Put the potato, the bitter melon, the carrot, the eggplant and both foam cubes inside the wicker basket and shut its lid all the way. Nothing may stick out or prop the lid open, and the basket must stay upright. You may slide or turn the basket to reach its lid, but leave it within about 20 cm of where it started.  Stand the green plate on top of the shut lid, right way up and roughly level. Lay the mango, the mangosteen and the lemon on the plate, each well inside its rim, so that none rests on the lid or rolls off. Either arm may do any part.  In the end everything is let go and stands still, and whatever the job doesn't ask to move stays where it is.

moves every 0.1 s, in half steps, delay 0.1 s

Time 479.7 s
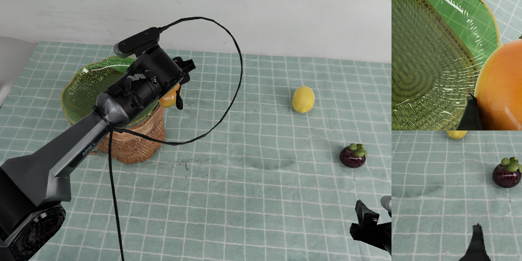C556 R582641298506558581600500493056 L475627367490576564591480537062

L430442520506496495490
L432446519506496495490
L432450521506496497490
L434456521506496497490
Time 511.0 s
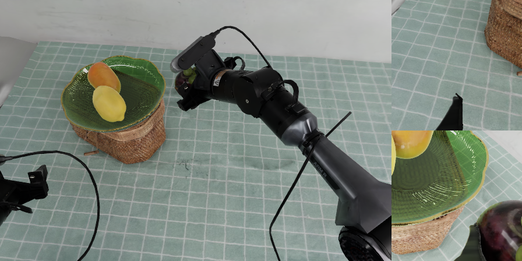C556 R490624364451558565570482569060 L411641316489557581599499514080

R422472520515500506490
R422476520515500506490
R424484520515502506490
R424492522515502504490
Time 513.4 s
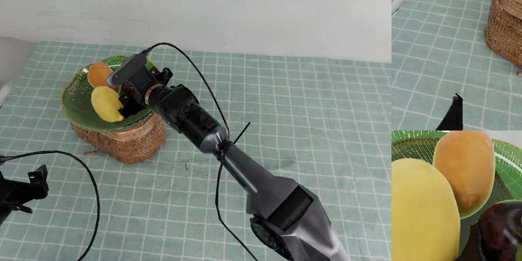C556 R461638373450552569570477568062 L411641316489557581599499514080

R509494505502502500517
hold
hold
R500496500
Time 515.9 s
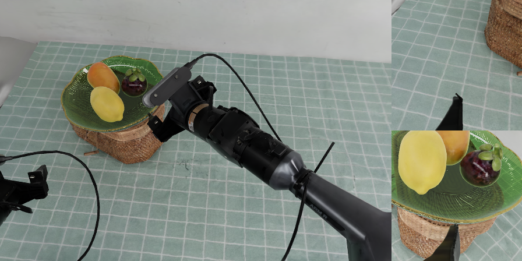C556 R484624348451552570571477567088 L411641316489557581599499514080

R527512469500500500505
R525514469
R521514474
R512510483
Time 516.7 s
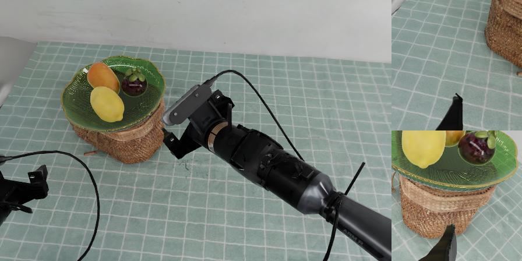C556 R492626340452551571571477566093 L411641316489557581599499514080

R508510485
R508512485
R505510489
R501508494
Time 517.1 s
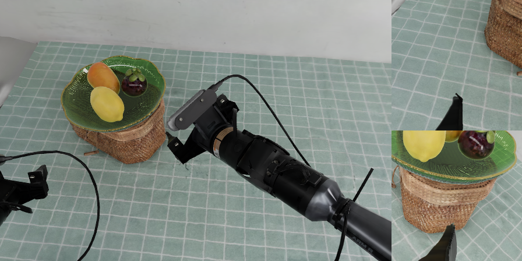C556 R494627338452551571571477566093 L411641316489557581599499514080

R500506496
R498508496
R498508496
R498508496
R498506498
R498504498
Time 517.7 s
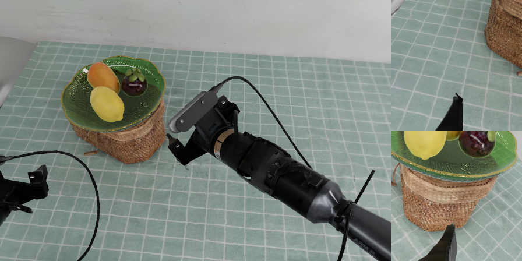C556 R493627338451551571571477566093 L411641316489557581599499514080

R500504500
hold
hold
hold
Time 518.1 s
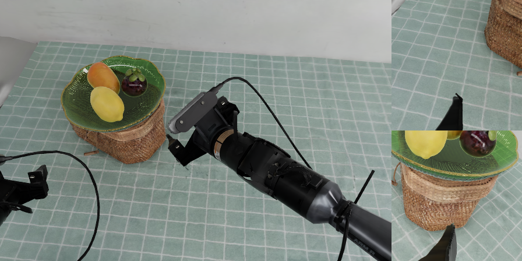C556 R493627338451552570571477566093 L411641316489557581599499514080

hold
hold
hold
hold
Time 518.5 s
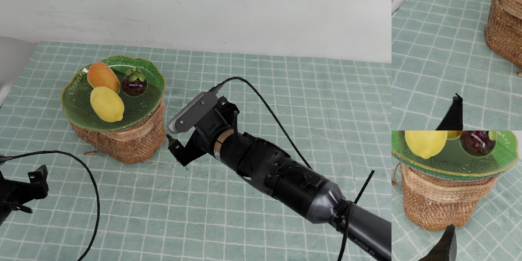C556 R493627338451552570571477566093 L411641316489557581599499514080

hold
hold
hold
hold
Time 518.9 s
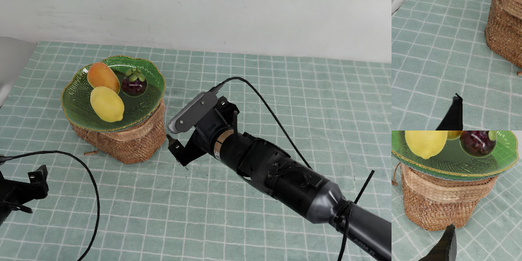C556 R493627338451552570571477566093 L411641316489557581599499514080

done
